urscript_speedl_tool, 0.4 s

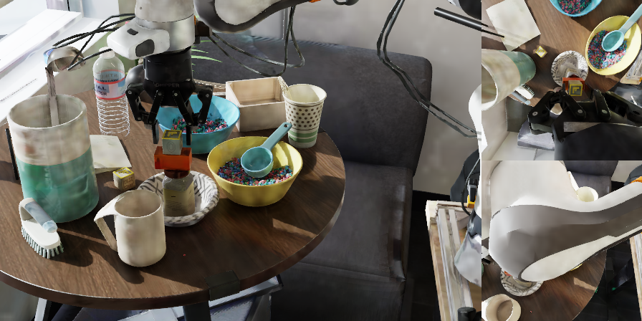R -111 566 976, 0 100 0, 100 0 -7, 52. Camera 730, 0 53 85, 100 0 0

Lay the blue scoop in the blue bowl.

speedl(in_tool([0.042, 0.041, -0.108, 0.00, 0.00, 0.11]), a=5)
rq_move(105)
